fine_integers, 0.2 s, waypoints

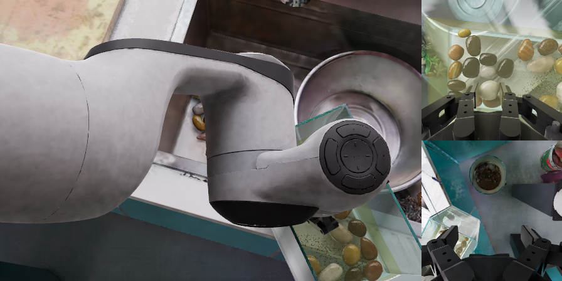R 333 -306 500, -1 -1 -100, -100 0 1, 85. L 496 -96 255, 7 5 -100, -41 -91 -7, 30. Camera 297 -77 1031, 24 17 -96, 59 -81 0
33285,-30593,50044,22136,-22091,84,8494,49619,-9560,25512,-30098,6421,-884,2958

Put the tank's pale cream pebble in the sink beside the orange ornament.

33286,-30593,50045,22136,-22091,84,8497,49347,-10262,29622,-30166,6562,-872,7
